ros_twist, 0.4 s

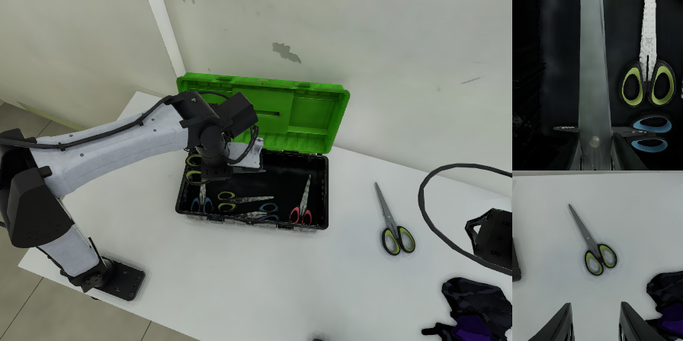R 268 -357 316, 47 0 -88, -1 -100 0, 31. L 317 108 118, 11 -2 -99, -93 -35 -10, 20. Camera 78 -60 718, 40 13 -91, 32 -95 0

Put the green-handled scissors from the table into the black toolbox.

right_twist: {linear: {x: 0.000, y: 0.000, z: 0.000}, angular: {x: 0.00, y: 0.00, z: 0.00}}
right_gripper: {position: 0.031}
left_twist: {linear: {x: 0.047, y: -0.039, z: -0.144}, angular: {x: -0.05, y: -0.08, z: -0.06}}
left_gripper: {position: 0.000}
